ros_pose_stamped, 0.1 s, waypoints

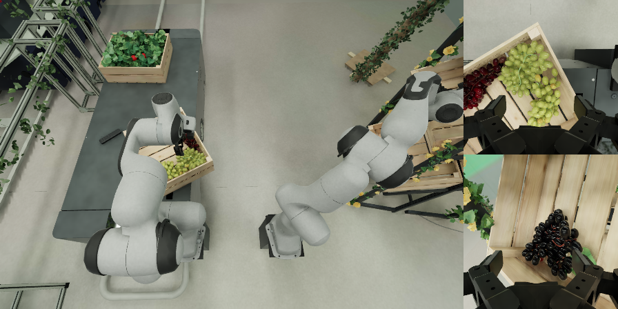R 489 -936 454, 66 -61 -44, -74 -46 -48, 85. L 333 243 307, 0 -1 -100, -100 2 0, 85. Camera -183 26 1204, 46 -1 -89, -2 -100 0
right_pose: {position: {x: 0.4894, y: -0.9360, z: 0.4544}, orientation: {x: 0.674, y: -0.515, z: 0.528, w: 0.048}}
right_gripper: {position: 0.0850}
left_pose: {position: {x: 0.3327, y: 0.2431, z: 0.3073}, orientation: {x: 0.700, y: -0.714, z: 0.004, w: 0.006}}
left_gripper: {position: 0.0849}

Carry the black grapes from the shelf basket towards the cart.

right_pose: {position: {x: 0.4857, y: -0.9553, z: 0.4465}, orientation: {x: 0.675, y: -0.514, z: 0.527, w: 0.048}}
